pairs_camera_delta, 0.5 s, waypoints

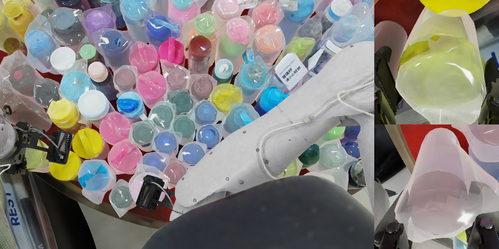R 23 178 886, 0 21 98, 31 -93 20, 55. L -365 67 900, 0 21 98, -14 97 -21, 82. Camera 1049, 0 -21 -98

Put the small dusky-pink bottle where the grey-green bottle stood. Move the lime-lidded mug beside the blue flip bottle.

R: position x=+18 y=-35 z=-98 rotation rx=+0.0 ry=+0.0 rz=+0.2 grip=-41 | L: position x=-7 y=-33 z=-115 rotation rx=+3.6 ry=-1.3 rz=+5.1 grip=-41
